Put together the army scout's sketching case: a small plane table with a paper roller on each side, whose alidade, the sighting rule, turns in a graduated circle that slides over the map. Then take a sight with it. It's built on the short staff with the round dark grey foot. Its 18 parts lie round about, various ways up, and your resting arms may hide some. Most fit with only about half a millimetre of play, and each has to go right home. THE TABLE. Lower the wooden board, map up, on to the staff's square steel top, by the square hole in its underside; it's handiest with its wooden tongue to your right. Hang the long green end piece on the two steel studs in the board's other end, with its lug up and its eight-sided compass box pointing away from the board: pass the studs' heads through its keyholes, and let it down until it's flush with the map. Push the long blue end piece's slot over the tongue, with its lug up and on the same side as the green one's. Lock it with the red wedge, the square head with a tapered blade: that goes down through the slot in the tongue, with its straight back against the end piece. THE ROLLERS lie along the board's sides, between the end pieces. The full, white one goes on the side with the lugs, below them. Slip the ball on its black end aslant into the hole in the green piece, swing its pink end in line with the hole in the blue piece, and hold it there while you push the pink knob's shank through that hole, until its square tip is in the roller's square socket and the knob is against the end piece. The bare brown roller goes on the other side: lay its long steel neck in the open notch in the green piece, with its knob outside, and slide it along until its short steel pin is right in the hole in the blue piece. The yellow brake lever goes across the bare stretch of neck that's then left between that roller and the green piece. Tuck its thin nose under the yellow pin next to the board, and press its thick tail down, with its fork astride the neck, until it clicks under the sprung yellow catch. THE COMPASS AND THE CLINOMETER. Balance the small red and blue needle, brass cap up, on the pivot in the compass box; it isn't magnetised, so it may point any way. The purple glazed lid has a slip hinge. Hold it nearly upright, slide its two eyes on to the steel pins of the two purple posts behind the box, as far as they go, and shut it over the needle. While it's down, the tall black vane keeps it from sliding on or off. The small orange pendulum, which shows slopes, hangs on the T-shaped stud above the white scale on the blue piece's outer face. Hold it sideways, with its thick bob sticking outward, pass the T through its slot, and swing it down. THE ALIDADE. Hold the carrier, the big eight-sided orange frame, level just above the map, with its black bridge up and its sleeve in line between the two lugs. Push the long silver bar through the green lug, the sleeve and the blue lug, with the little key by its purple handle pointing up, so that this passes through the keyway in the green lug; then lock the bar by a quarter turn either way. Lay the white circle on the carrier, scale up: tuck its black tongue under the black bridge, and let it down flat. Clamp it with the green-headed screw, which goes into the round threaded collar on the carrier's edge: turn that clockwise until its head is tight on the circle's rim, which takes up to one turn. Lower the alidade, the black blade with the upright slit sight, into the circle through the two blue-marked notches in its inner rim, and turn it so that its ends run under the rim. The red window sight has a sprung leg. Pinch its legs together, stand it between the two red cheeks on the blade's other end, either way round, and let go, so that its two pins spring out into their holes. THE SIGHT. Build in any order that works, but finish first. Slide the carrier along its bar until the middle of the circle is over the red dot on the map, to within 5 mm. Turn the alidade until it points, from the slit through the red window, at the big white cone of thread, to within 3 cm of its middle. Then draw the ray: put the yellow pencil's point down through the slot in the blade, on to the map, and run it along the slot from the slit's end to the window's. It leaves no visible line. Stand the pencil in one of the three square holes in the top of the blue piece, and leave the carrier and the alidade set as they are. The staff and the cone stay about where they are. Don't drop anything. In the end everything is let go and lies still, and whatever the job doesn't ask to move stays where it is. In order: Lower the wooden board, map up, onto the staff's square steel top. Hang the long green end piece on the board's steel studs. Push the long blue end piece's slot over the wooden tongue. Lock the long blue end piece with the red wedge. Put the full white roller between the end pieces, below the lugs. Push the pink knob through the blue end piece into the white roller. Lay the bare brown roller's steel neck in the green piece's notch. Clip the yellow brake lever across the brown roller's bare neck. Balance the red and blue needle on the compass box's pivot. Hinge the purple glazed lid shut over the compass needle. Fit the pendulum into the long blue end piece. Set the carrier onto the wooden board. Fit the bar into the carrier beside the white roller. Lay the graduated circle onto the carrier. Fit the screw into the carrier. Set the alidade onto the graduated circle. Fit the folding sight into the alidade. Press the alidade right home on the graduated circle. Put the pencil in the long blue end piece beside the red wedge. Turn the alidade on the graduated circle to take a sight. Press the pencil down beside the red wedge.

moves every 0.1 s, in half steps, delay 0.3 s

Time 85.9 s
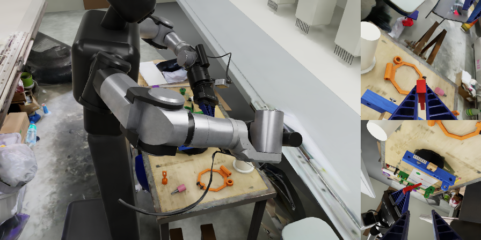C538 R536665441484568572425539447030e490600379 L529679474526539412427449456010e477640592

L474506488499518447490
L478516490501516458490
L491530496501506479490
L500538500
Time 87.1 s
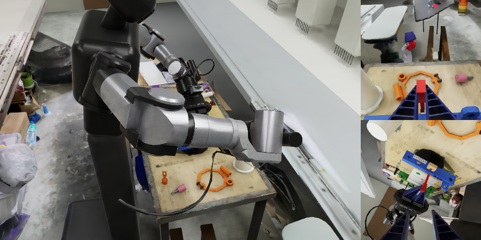C538 R536665441484568572425539447030e490600379 L521685471525526407404499474010e467651591

L501512498498500499490
L500510500e482524488
L502510501e482524488
L503510499
L502512501
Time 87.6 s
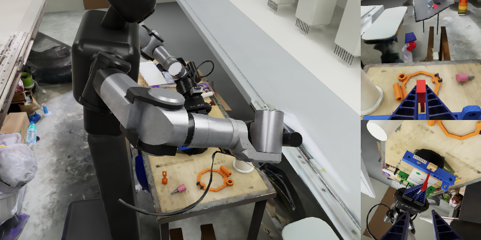C538 R536665441484568572425539447030e490600379 L521686471525525407403499474010e466652590

L502512501
L502510501
L500512500e483522486
L500510500e479524484
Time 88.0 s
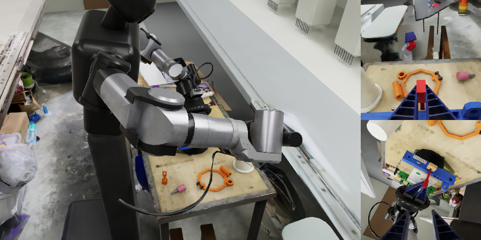C538 R536665441484568572425539447030e490600379 L521688471525525407404499474010e463656588

L502510501
L503510502
L502510501
L500510500
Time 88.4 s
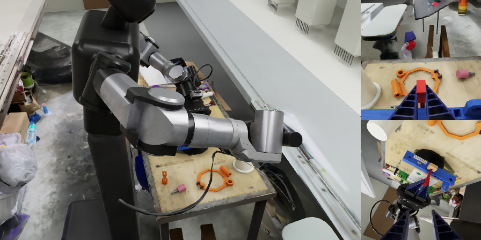C538 R536665441484568572425539447030e490600379 L521690471525525407404499474011e460659586

L500510500e484518485
L500510500e480520482
L502508501
L502510501
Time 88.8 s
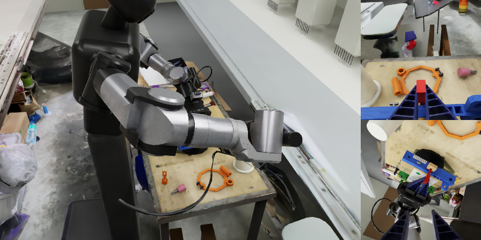C538 R536665441484568572425539447030e490600379 L521692471525525407404499474011e459660585

L502510501
L500510500
L500510500e476524475
L502510501e476522475
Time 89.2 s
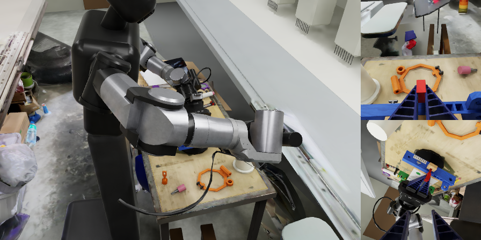C538 R536665441484568572425539447030e490600379 L521694472525525407404499474011e456663582

L503506502
hold
hold
hold
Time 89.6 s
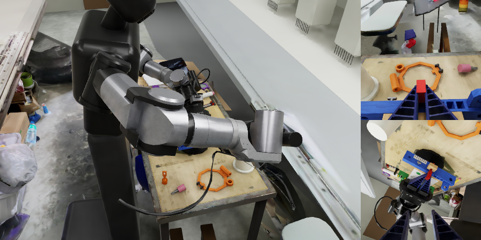C538 R536665441484568572425539447030e490600379 L521695471525526407404499473011e453667579

L500502500500500500515
L500500500500500500515
L500500500500500500511
hold
hold
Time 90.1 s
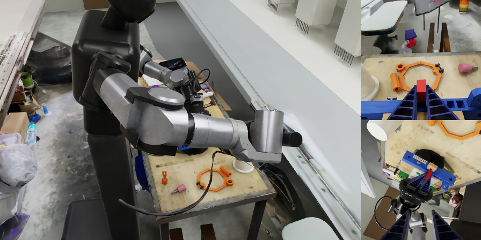C538 R536665441484568572425539447030e490600379 L521696472526526407404499473018e453667578

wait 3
L499492504
L496484509
L495472518
L493464522
L494462520
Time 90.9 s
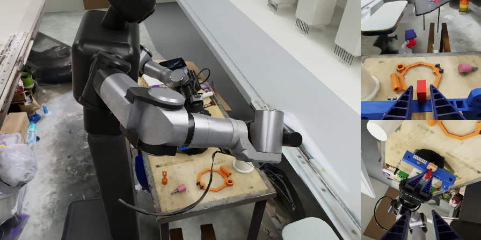C538 R536665441484568572425539447030e490600379 L521694472526526407404499473024e452666580

L492464519
L495480511
L498494503
hold
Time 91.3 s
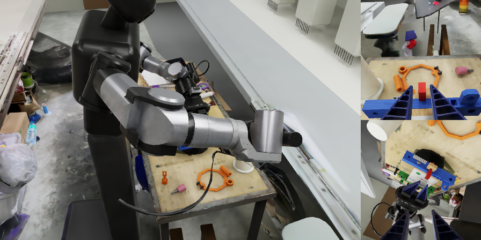C538 R536665441484568572425539447030e490600379 L520687477526526407404499473024e452664584

hold
L499496516501492517517
L501496532500484536517
L504492545502478549509
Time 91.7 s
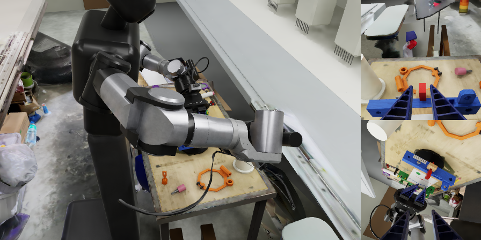C538 R536665441484568572425539447030e490600379 L520687477526526407404499473024e451662585

L504492553501476558500
L506488554501474558500
L506492557501474558500
L506492557501472558500
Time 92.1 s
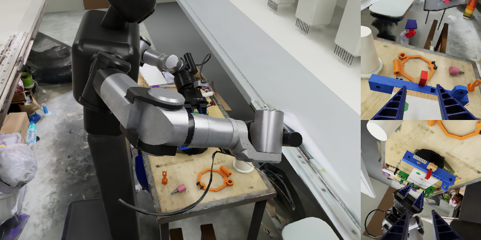C538 R536665441484568572425539447030e490600379 L520686485529535411413470460041e451658590

L506494557501468558500
L506496554500466555500e498480518
L506500554501464553500e496482514
L504502555501460550500
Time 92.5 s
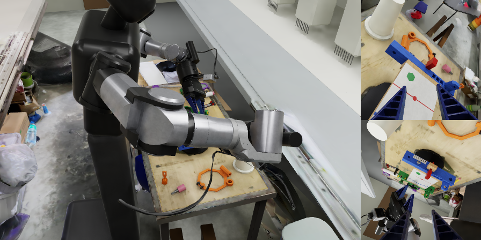C538 R536665441484568572425539447030e490600379 L521686497528548417447436445041e453652597

L504504555502456549500
L506508554502456549500
L504508553503456547500
L506508554504456548500
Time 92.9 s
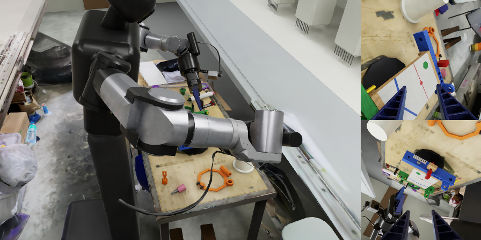C538 R536665441484568572425539447030e490600379 L522686508529560425495423436041e452647600

L506506554503456547500
L508508553502454544500
L507510555502452544500
L507508555503448543500
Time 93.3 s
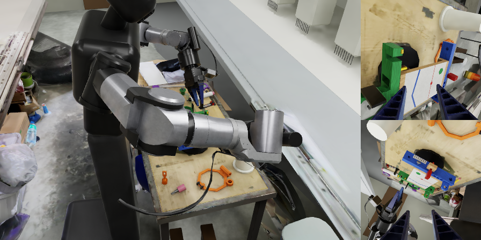C538 R536665441484568572425539447030e490600379 L523688521527573438550434444041e453641604

L507508555503446540500
L507510555503444535500e497494505
L507512555504442534500e496496502
L505512551504440531500
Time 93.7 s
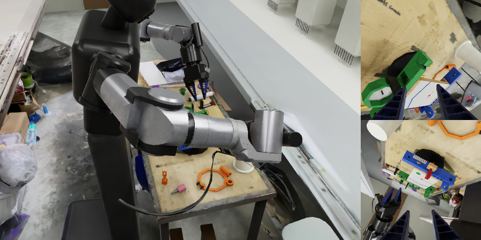C538 R536665441484568572425539447030e490600379 L523690530524582447582454466041e454637605

L504512553505440529500
L502512552505442529500
L505512551505440529500
L507512552506440528500
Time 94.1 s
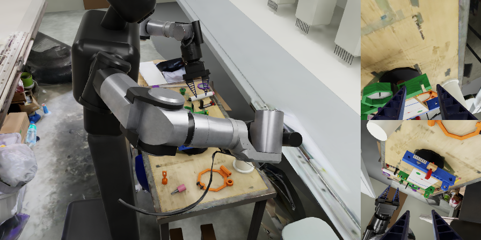C538 R536665441484568572425539447030e490600379 L524693542523589460597478507041e453636606

L505512551506440528500
L504514553504438527500
L507516552505436525500e513512492
L505520551506434520500e509516489
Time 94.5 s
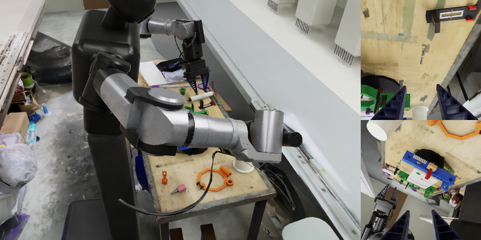C538 R536665441484568572425539447030e490600379 L525696554516595474584501555041e455634606

L507518548505434518500
L503522550506434516500
L505524547508434513500
L503526547507434512500
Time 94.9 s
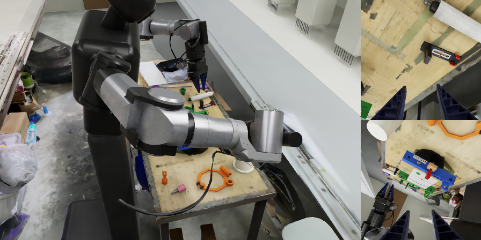C538 R536665441484568572425539447030e490600379 L526700565510598485546509588041e457636605

L503526547507432512500
L503526547508434513500
L506524542507438512500
L504518534505450508500
